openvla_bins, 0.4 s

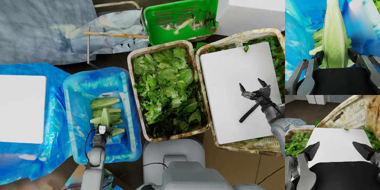R 583 -78 997, -18 -77 61, 96 -27 -6, 100. L -252 196 1256, 0 -46 89, 100 2 2, 66. Camera 1684, -6 -2 -100

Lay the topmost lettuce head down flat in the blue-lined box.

128 128 128 128 128 128 255 122 113 128 117 109 181 152
